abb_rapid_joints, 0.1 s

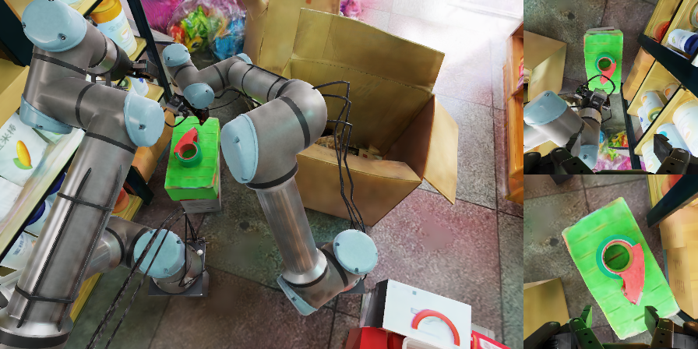R joints 122 -53 80 -119 -91 61, 535 237 479, 3 0 -100, 48 88 2, 67. L joints 72 -127 111 -104 -81 -15, 378 309 848, 52 0 -86, 2 100 1, 88. Camera -188 13 1421, 46 -3 -89, -1 -100 2
T_ROB_R: MoveAbsJ [122.0,-53.0,80.3,-118.9,-91.0,60.8], vmax, fine, tool0;
T_ROB_R: g_MoveTo 67.4;
T_ROB_L: MoveAbsJ [71.7,-126.7,111.2,-104.1,-80.7,-14.6], vmax, fine, tool0;
T_ROB_L: g_MoveTo 87.6;

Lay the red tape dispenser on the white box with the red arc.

T_ROB_R: MoveAbsJ [124.4,-43.0,71.4,-118.2,-90.2,65.4], vmax, fine, tool0;
T_ROB_R: g_MoveTo 68.0;
